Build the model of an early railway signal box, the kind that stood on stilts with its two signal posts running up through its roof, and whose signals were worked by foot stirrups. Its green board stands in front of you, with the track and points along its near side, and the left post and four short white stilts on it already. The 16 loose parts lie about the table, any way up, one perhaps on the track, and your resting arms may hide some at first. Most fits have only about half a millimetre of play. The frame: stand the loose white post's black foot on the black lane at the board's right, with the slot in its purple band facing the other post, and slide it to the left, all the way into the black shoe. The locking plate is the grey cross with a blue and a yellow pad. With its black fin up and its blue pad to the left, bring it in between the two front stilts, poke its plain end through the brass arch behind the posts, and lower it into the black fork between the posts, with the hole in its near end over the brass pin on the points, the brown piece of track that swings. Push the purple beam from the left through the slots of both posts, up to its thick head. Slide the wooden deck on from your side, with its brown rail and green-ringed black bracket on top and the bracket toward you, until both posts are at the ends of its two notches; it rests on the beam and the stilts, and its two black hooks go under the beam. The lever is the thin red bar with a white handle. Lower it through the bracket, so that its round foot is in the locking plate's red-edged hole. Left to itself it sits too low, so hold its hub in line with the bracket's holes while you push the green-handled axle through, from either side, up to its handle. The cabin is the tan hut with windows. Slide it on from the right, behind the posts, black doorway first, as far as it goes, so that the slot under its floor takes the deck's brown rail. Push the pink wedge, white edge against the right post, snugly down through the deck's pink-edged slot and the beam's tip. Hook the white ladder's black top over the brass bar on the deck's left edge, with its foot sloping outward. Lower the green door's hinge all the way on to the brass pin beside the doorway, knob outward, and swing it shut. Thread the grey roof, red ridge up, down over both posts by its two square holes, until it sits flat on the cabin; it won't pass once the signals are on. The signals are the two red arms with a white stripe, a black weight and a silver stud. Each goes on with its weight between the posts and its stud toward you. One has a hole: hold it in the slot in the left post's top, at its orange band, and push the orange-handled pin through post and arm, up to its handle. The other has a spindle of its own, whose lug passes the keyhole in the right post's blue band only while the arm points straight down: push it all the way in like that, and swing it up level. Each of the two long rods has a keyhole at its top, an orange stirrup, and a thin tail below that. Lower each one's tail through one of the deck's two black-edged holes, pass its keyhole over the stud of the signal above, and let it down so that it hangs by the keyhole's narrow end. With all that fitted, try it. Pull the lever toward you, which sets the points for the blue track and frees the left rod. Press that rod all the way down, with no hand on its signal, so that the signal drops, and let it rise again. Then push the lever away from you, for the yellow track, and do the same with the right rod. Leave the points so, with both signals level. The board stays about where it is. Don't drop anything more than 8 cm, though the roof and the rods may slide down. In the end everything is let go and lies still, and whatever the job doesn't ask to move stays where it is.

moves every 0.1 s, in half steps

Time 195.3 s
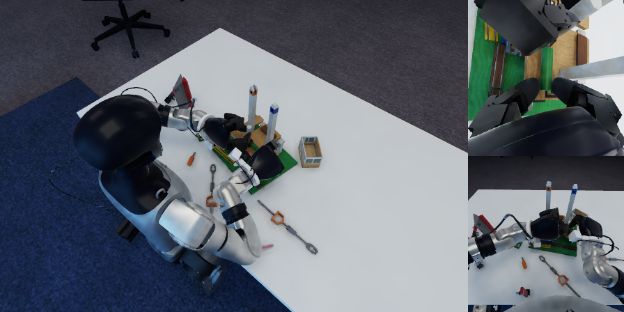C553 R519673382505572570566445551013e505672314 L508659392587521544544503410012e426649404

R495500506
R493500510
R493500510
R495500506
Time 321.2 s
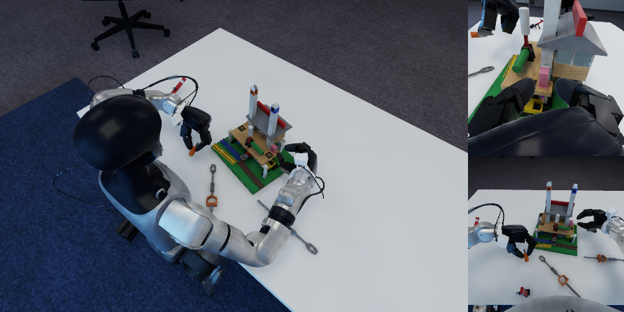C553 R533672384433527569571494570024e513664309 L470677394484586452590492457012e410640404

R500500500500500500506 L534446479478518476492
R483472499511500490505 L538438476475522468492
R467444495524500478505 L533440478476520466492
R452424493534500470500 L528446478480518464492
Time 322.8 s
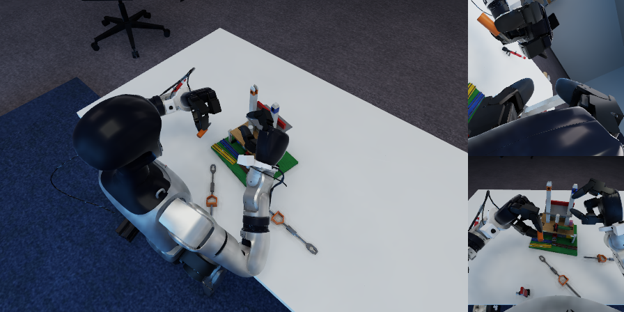C553 R505634381446510584537414534025e507670306 L480641385540547421527412461012e422654403

R447472495533500467500 L504468511488486459492e516544481
R445474494535498468500 L507466512487482463492e513544477
R445478494535498468500 L510460516486478464492
R447484495533498469500 L513454515488474470492
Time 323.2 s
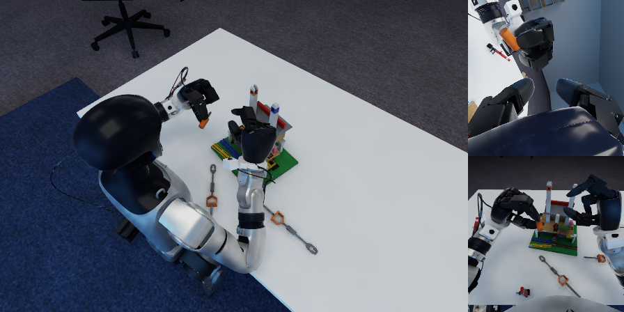C553 R497628380447502585519403514025e505672309 L480634388558528423509404472012e424660399

R455490496527498471500 L512458512487476476492
R465494499521498479500 L510466507491480482492
R471496500516498485500 L509472504490486489492
R478498500512500488500 L509478504493488492492
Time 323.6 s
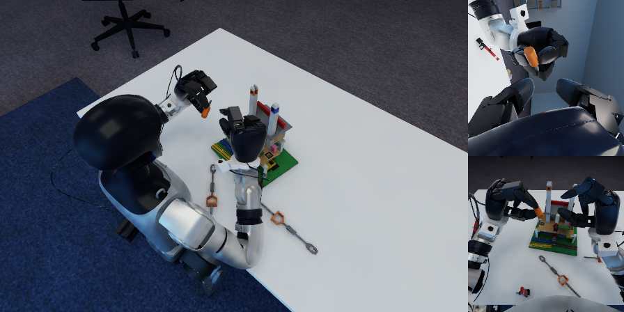C553 R491626379447497585506400501025e505672311 L481627391570515430500402479012e424663397

R482500500510500489500 L508482502494490495492
R484502501508498493500 L507488499495492497492
R486502502507498494500 L507490499495494497492
R486500502505498494500 L507490499495496497492
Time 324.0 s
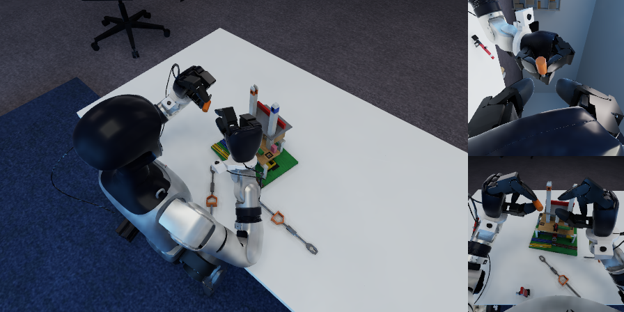C553 R489625379446495584501400495025e505672312 L481624392574510433498402482012e424664397

R486500502505500494500 L507490499495494497492
R488500501504498495500 L506492496495496497492
R490502502 L507498494
R495502502 L505504494
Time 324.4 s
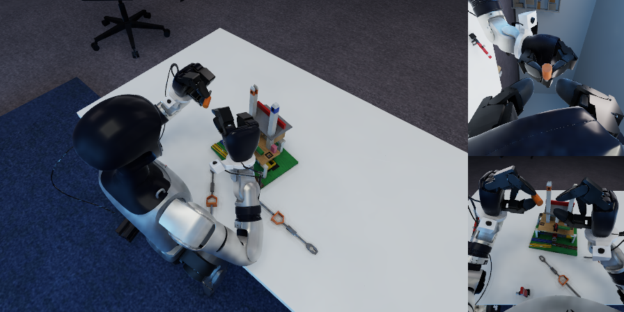C553 R487625379446495584498400492025e505672313 L481621393576506435496401485012e425664396

R496504503 L505506494
R496504503 L505508494
R496504503 L505508494
R499504502 L505508494
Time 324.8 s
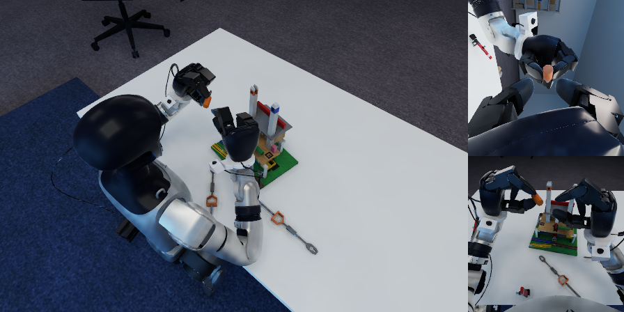C553 R487625379446495584498400492025e505672313 L481621393576506435496401485012e425664396

L505506494
L503506495
L502504496
hold
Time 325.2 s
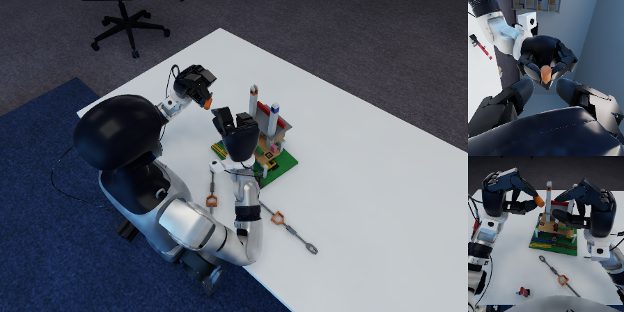C553 R487625379446495584498400492025e505672313 L482622392576507435497401485012e425665396

hold
hold
R491500509502504501500
R485500517503506504500
R482498520503506504500
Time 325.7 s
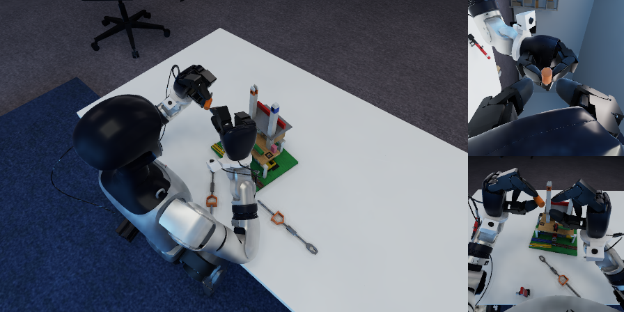C553 R485625381447493585500400492025e503673315 L482622392576507435496401485012e425665396

R483498516
R487496514
R489498515
R492498516
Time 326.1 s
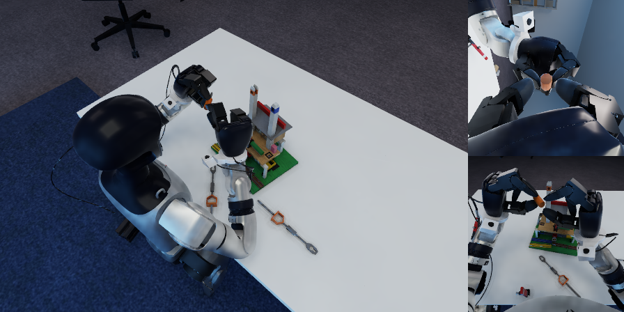C553 R483625384448492585500400491025e502674318 L482622392576507435496401485012e425665396

R490498515
R492498512
R497500507
R498500504
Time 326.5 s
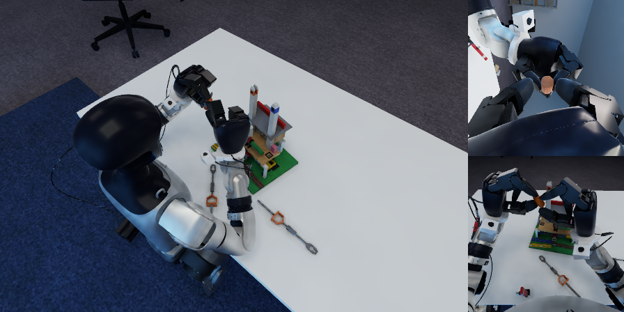C553 R482625386448493585500400491025e502674320 L482622392576507435496401485012e425665396

hold
hold
hold
hold
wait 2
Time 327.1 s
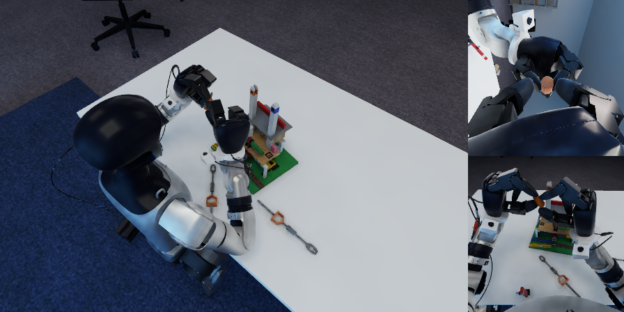C553 R482625386448493585499400491025e502674320 L482622392576507435496401485012e425665396

R499498502500500500473
R499498502500500500473
R499500502500500500483
R499502502498500499492
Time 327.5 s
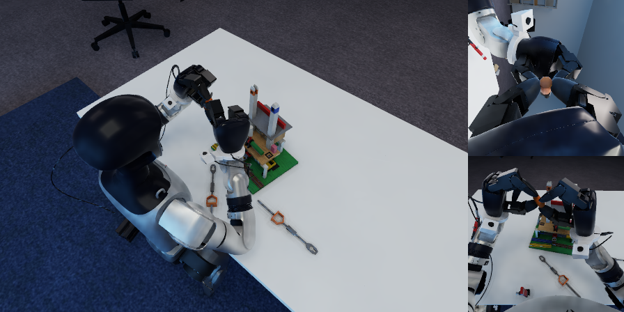C553 R482625386448492585499400491012e502674320 L482622392576507435496401485012e425665396

R500502500498500499492
R500500500500500500492
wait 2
L500500500502498501518
L500500500502498501518
L500500500500500500514
L499500502500500500509
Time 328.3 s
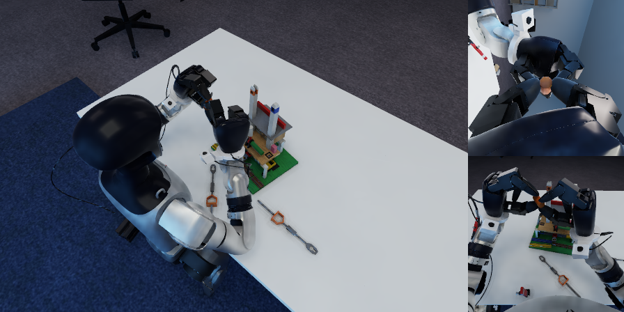C553 R482625386448493585499400491012e502674320 L482622392576507435496401485018e425665396

L501500503500498500507
L499500502500500500506
L499500502500500500506
L499500502500500500505
L500498500500500500505
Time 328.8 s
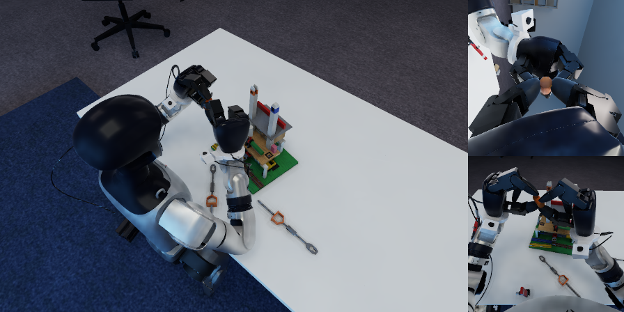C553 R482625386448493585499400491012e502674320 L482622392576508435497401485020e424664396

L500498500500500500505
L500500500500500500505
L500498500500500500505
L500498500500500500505
L488500507501500503507
L477502516503502504507
L463512518505504513506
L457522515507506523505
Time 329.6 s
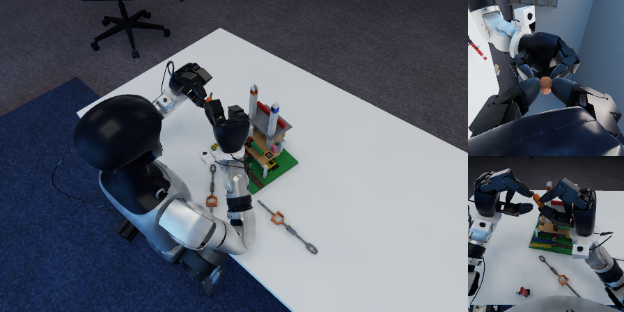C553 R482625386448493585499400491012e502674320 L478624394575515436503402481021e420662398

L462530502510508531505
L468532489510512534505
L473534483511512536505
L476534480512510539505
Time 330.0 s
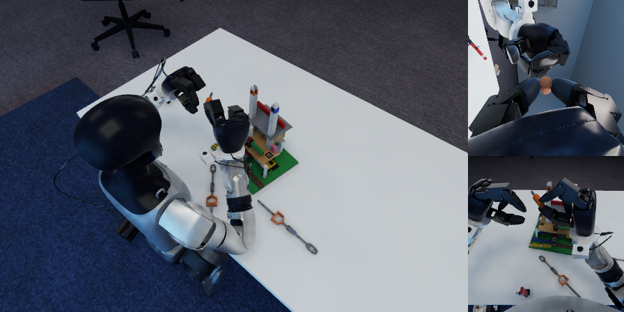C553 R482625386448493585499400491012e502674320 L473630393566538435524407471022e411656399

L479536479512510539505
L480536482511510538505
L480536482511508538500
L479536483511508538500
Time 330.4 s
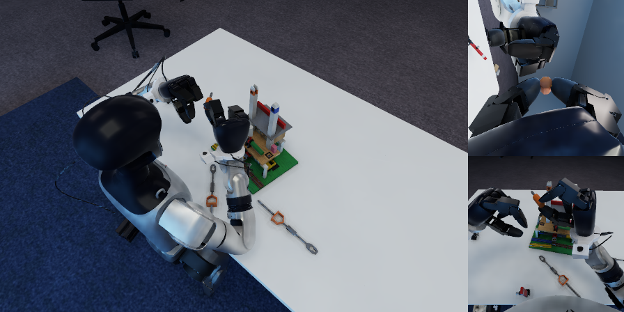C553 R482625386448493585499400491012e502674320 L470637389550559436544419460022e405650399

L480536482511508538500
L480536482511508538500
L480534482512506539500
L481534484512506539500
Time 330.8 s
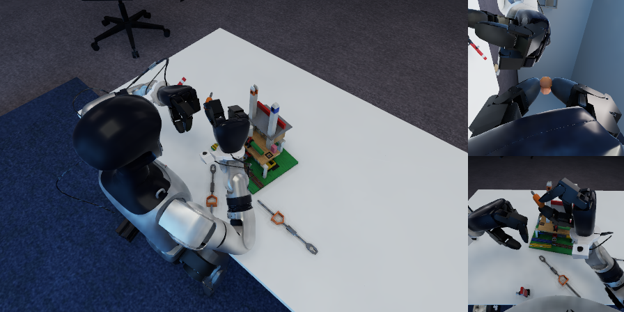C553 R482625386448493585499400491012e502674320 L467644385530575440560437450022e401644399

L481534484512506539500
L482534482512506539500
L482534482512506539500
L482536482512506539500
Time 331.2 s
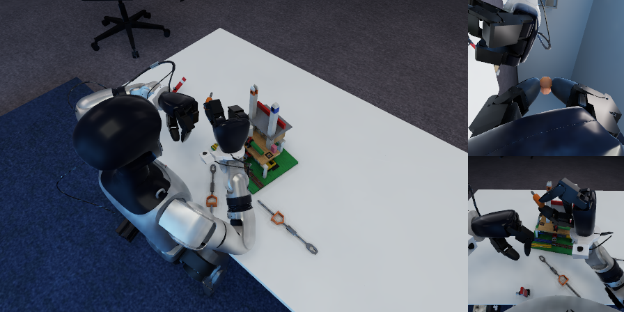C553 R482625386448493585499400491012e502674320 L463651381507585448570458442022e400640399

L481536484512506539500
L481538484512506541500
L481536484511504538500
L484532488510502534500
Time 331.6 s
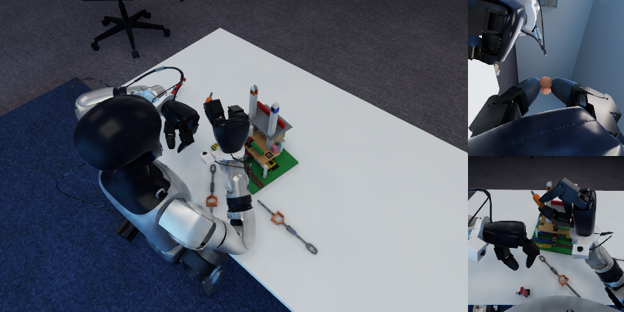C553 R482625386448493585499400491012e502674320 L460657377484588455574480436022e401638399

L486526491509502527500
L493518497507500517500
L495516497505500513500
L495514497505500513500
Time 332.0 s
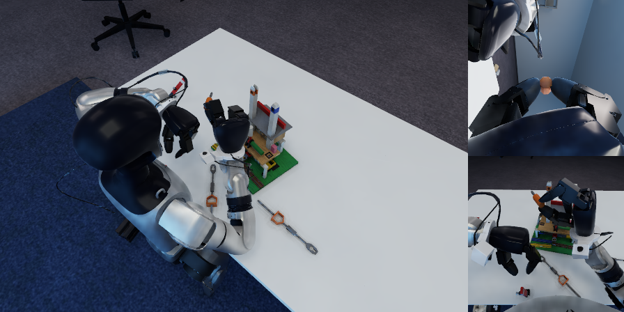C553 R482625386448493585499400491012e502674320 L459661376474587459574491434022e401637400

L495516497507502514500
L495516497507502514500
L495516496506500516500
L495514497505500513500
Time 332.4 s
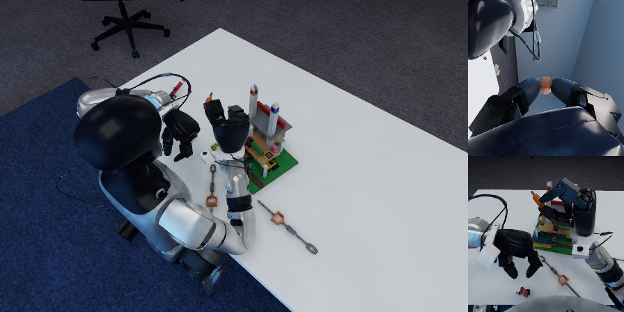C553 R482625386448493585499400491012e502674320 L457663375465586463573500432022e402637400

L498508499501498507500
L501504503
L501502503
hold
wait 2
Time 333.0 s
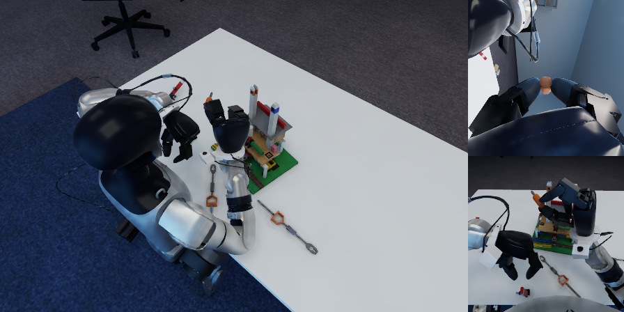C553 R482625386448493585499400491012e502674320 L457664374464585463573502432022e402637400

hold
hold
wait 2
L496514494
L491530487
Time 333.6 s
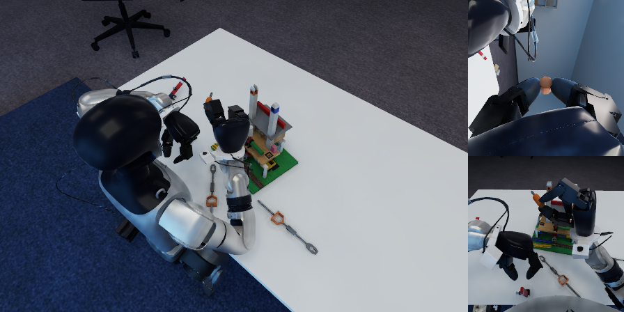C553 R482625386448493585499400491012e502674320 L457666374464585462574501433022e402638400

L484538482
L483536481
L486524487
L490520489
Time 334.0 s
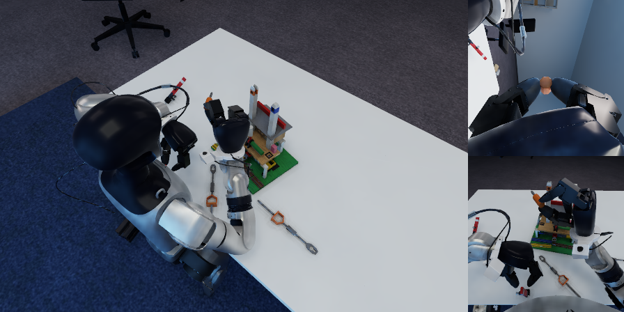C553 R482625386448493585499400491012e502674320 L455671372465586462574501433022e400640399

L490520489
L490518489
L492516489
L492514489
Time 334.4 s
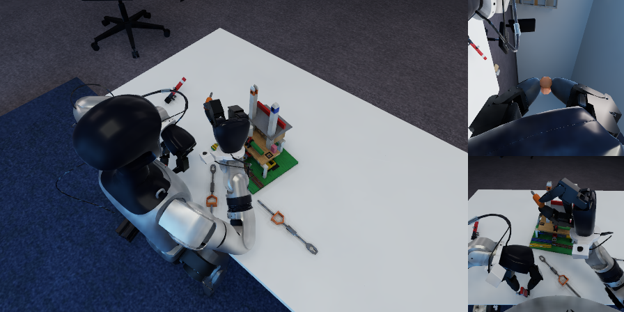C553 R482625386448493585499400491012e502674320 L454674370465586463574502433022e399640398

L493512492
L491512491
L492514489
L492510489
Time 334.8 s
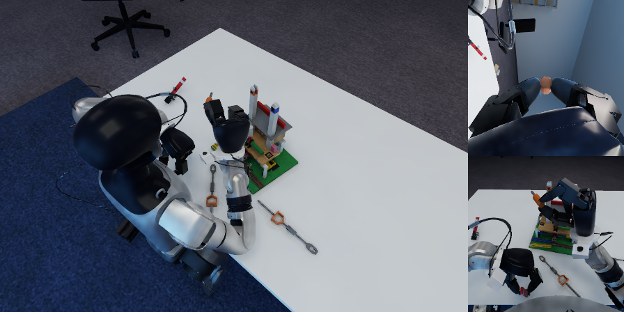C553 R482625386448493585499400491012e502674320 L453676370465586463574502433022e398641398

L494506493
L496502494
L495502496
L497502496
L497502496
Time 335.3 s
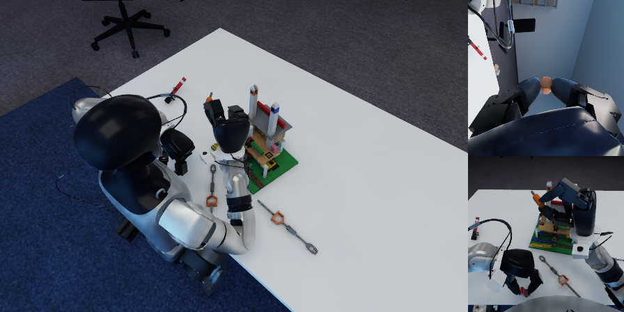C553 R482625386448493585499400491012e502674320 L452677369465586463574502433022e398641398

L497500496
hold
hold
hold
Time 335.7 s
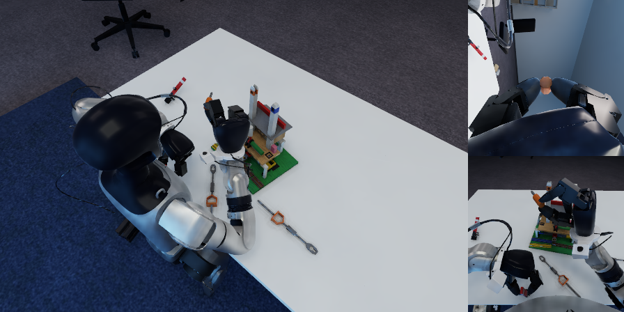C553 R482625386448493585499400491012e502674320 L452677369464586463574502433022e398641398

hold
L500500500502500501476
L500500500502500501476
L500500500502500501486
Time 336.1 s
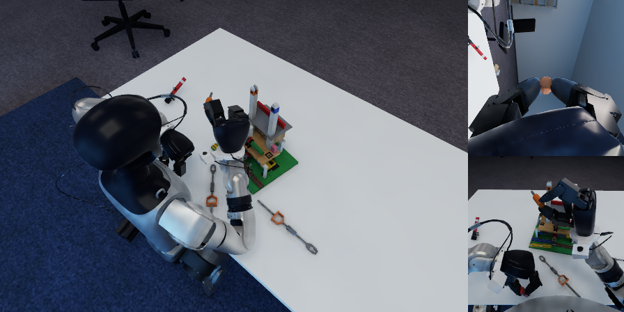C553 R482625386448493585499400491012e502674320 L452677369464586463574502433005e398641398

hold
hold
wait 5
L503490504
L504480506
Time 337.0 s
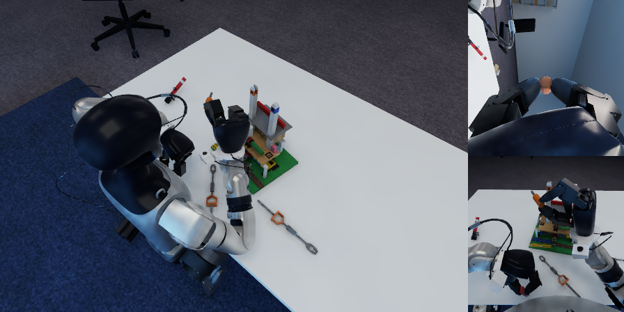C553 R482625386448493585499400491012e502674320 L452676369463586465573503432005e399641398

L514466513
L521458521
L530458534
L531464537494498499499
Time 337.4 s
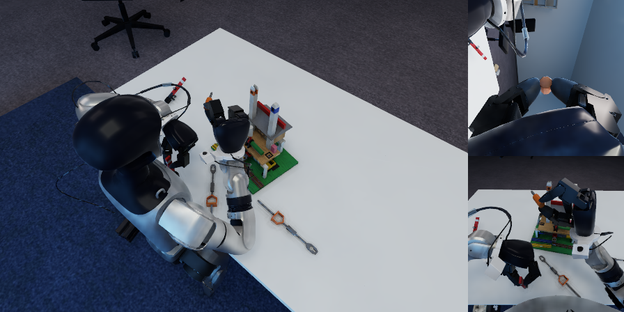C553 R482625386448493585499400491012e502674320 L456670374463586465573504432005e401639400

L530470534495498497499
L518480522
L516482518
L516482518
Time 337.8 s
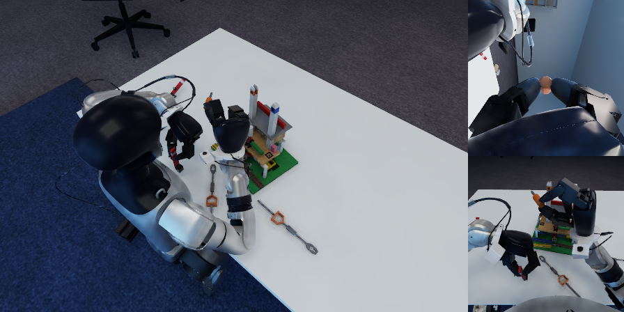C553 R482625386448493585499400491012e502674320 L459667378463586465574504432005e405640401

L520480518
L516482517
L514484513
L512486512
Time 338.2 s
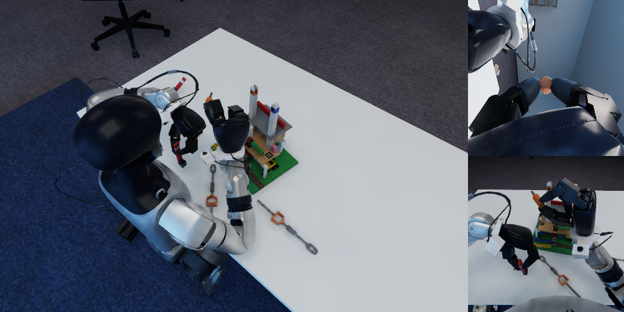C553 R482625386448493585499400491012e502674320 L461666381463586464574504433005e407640402

L513486510
L513484510
L510486507
L507490503
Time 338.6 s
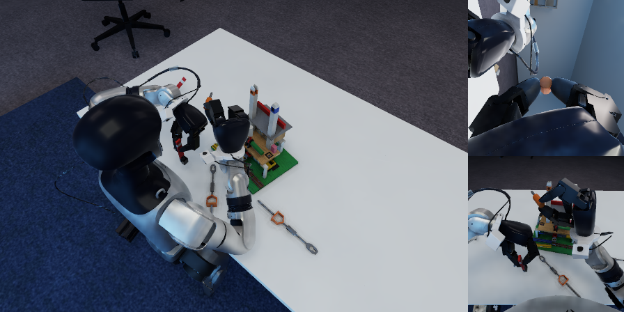C553 R482625386448493585499400491012e502674320 L462664383463586464574504433005e408640403

L506494501
L506492501
L504492500
L504492500
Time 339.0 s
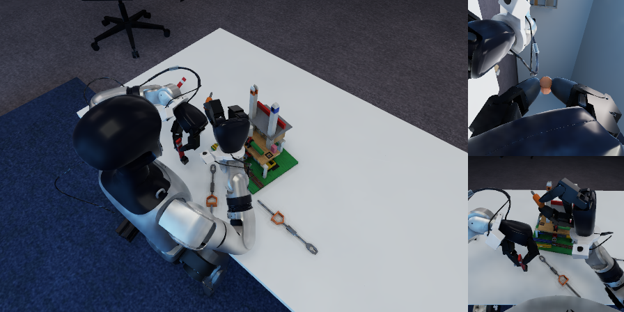C553 R482625386448493585499400491012e502674320 L462664383463586464574503433005e409640403

L503494499
L503496499
hold
hold
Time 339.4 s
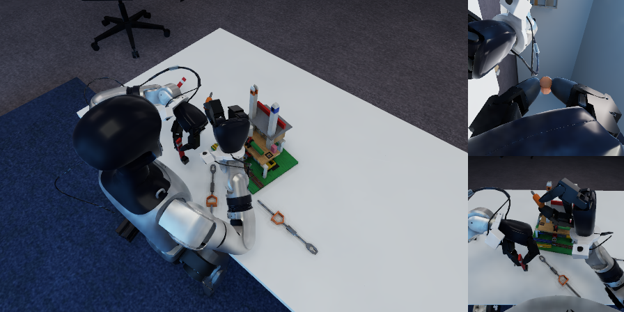C553 R482625386448493585499400491012e502674320 L463664383464586464574502432005e409640403

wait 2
L508486515485492499499
L517474530471484500499
L520466543464478501499
L520462543462476502499
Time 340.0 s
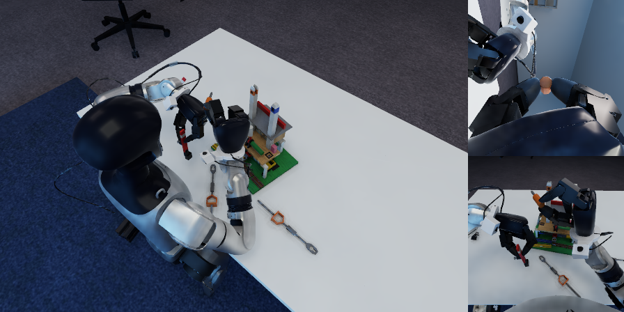C553 R482625386448493585499400491012e502674320 L466659388468578447580492441005e411641404

L520460543460476501499
L522458542460476501499
L523458540462476502499
L523456540462476500499
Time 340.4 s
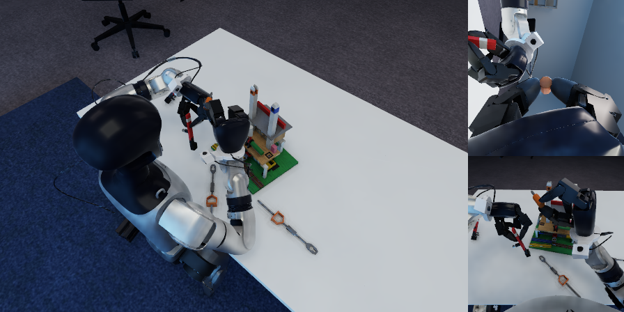C553 R482625386448493585499400491012e502674320 L470652396478563426588480457005e414642405

L524456538461478499499
L526454539460478501499
L527454537462478502499
L528452535462476502499
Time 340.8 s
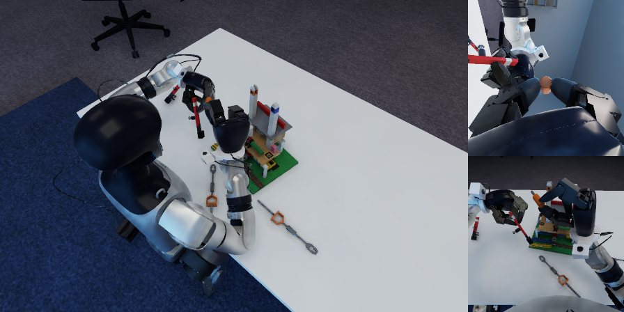C553 R482625386448493585499400491012e502674320 L475645403489543410593472475005e418642405

L529452532462476502499
L532450531460476501499
L535450530460476501499
L535450528461478499499
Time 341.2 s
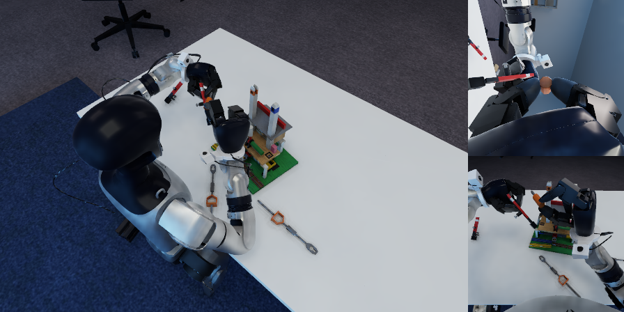C553 R482625386448493585499400491012e502674320 L481637409504520402595468497005e422641406

L538452527462478500499
L539452525462478502499
L540454523462476502499
L542456520462478502499
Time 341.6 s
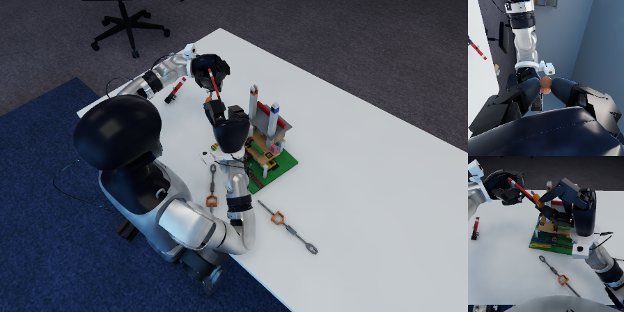C553 R482625386448493585499400491012e502674320 L488629414519497402594470519005e425640406

L544460519462478500499
L545462517462478500499
R507506508492512494492 L545468517462478500499
R516512517486524487492 L547470513462480500499
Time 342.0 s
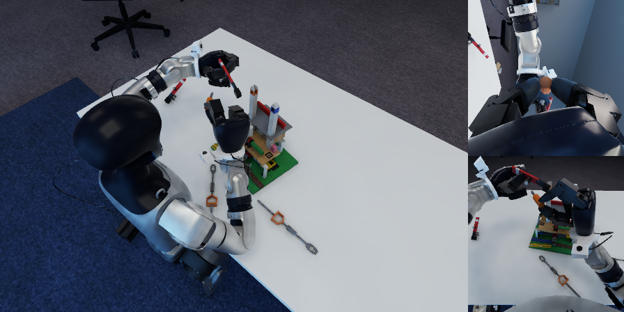C553 R483626387451496587497400494012e502674320 L496625418534474410589478540005e428640406

R524512520484532483492 L548476510462480500499
R525514521484534483492 L548480510462480500499
R525512521484534483492 L549486508465480499499
R525514523482534482492 L550494511464480501499
